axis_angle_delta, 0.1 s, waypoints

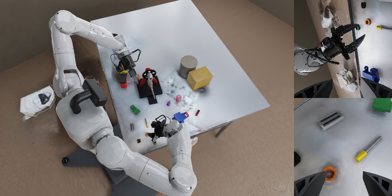R 274 -120 56, -23 57 -79, 91 41 3, 47. L 333 114 266, -10 -86 -50, 29 45 -84, 42. Camera -6 -449 1199, 30 41 -86, 81 -59 0

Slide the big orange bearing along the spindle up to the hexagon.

right position: -0.2 0.0 0.0; rotation: -0.68 -0.30 0.67 1.4; gripper: 4.8
left position: 0.0 0.0 0.0; gripper: 4.3
